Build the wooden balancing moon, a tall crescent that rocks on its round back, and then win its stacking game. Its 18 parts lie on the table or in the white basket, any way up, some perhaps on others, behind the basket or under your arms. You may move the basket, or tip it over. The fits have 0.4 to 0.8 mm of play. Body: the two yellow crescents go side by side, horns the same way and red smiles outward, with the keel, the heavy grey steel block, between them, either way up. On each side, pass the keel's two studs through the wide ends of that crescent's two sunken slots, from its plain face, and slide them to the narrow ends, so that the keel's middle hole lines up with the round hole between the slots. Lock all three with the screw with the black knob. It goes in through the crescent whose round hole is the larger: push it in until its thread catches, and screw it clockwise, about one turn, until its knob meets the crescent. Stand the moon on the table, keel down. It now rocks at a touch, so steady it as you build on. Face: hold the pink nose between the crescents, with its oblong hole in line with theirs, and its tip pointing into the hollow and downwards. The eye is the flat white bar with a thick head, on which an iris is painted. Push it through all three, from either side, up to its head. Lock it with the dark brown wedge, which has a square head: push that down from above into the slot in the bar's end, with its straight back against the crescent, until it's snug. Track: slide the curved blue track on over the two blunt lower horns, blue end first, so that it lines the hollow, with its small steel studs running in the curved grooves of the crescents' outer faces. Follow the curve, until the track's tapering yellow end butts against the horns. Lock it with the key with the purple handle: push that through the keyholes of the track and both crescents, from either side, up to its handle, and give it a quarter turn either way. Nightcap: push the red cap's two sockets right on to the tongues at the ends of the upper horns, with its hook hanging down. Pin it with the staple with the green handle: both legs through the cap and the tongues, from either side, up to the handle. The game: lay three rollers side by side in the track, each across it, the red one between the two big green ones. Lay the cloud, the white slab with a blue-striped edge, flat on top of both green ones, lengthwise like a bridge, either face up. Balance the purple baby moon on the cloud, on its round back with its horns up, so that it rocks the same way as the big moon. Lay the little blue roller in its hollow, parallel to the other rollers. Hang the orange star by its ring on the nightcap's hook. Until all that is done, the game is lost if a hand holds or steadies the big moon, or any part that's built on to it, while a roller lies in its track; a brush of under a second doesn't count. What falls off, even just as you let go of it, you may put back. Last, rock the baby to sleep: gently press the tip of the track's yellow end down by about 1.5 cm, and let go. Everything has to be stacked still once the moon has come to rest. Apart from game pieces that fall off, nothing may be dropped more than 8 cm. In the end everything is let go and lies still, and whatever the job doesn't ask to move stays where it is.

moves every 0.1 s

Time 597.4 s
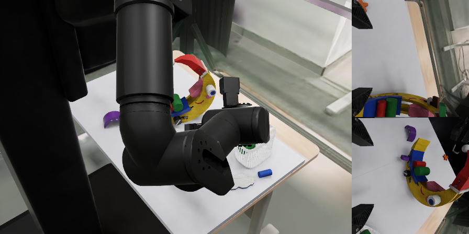C543 R524693441468571562595522524106e499607338 L469686521558579523537499407108e369584532

R522496504493492492500 L478493528499498505500
R521496505493492493500 L477494527499498505500
R526498505492491491490 L486497515499499504500
R531499506491490489490 L495501504
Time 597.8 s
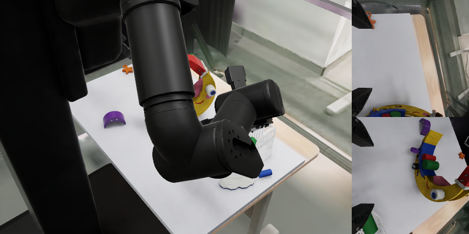C543 R534693442470582549593514533103e511607342 L462684529552582523540500408108e372572540

R533501507490489489479
R533503507490489489484
R534505507490489489478
R534507507489489489484
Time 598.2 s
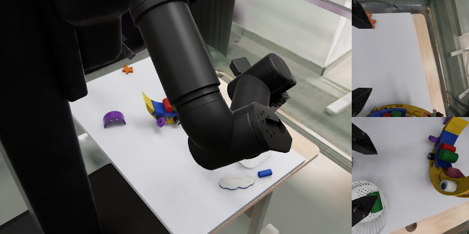C543 R547695444477592532589506546079e524608351 L462684529552582522539500408108e372572540

R532507506490490490480
R526505506493491491486
R521504505494493493492
R511502503496496497500
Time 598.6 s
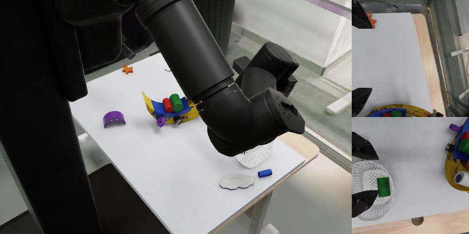C543 R556697446485597519583502555063e532608359 L462684529552582522540500408108e372572540

R509502503497497497500
R510503502497497496500
R509503502497497497500
R508502502497497498500
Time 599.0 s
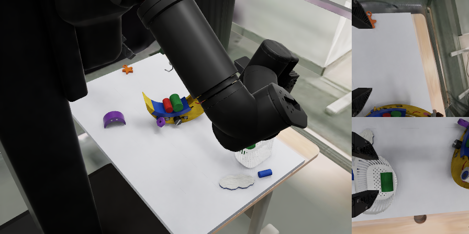C543 R560698446488598514581501558063e534609362 L462684529552582522540500408108e372572540

R508502502498497497500
R507502502498497497500
R507502501497498498500
R506502501498498498500
